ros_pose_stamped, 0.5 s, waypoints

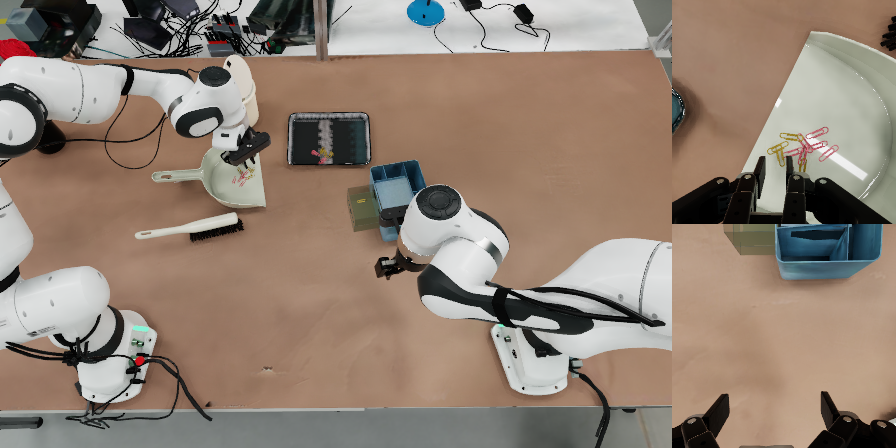R 113 -196 186, 0 -1 -100, 19 -98 1, 88. L 512 224 48, -1 -3 -100, -59 81 -2, 24. Camera -192 -29 1141, 41 -1 -91, -2 -100 0
right_pose: {position: {x: 0.1129, y: -0.1961, z: 0.1859}, orientation: {x: 0.996, y: 0.094, z: -0.001, w: 0.003}}
right_gripper: {position: 0.0882}
left_pose: {position: {x: 0.5117, y: 0.2244, z: 0.0479}, orientation: {x: 0.310, y: -0.951, z: 0.011, w: 0.008}}
left_gripper: {position: 0.0240}

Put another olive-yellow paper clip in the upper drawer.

right_pose: {position: {x: 0.1131, y: -0.1960, z: 0.1860}, orientation: {x: 0.996, y: 0.094, z: -0.002, w: 0.004}}
right_gripper: {position: 0.0887}
left_pose: {position: {x: 0.5212, y: 0.2685, z: 0.0242}, orientation: {x: 0.280, y: -0.960, z: -0.004, w: 0.007}}
left_gripper: {position: 0.0244}
